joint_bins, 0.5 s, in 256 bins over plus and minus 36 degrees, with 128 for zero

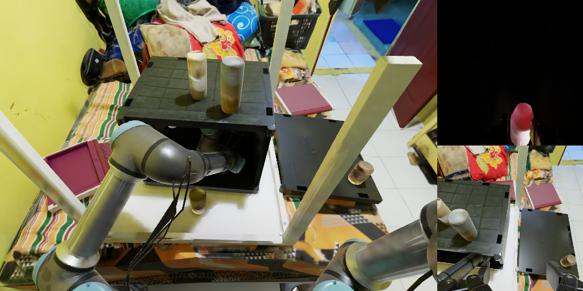R joints -48 -89 -25 -136 72 -142, 389 -240 751, 45 -1 -89, 2 -100 2, 73. L joints 53 -33 78 -190 -97 -178, 789 -157 46, 57 -58 -58, -69 -73 5, 29. Camera -27 -7 907, 62 -1 -79, -1 -100 1

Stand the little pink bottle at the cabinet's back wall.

128 128 128 128 128 128 211 128 130 128 126 128 128 0
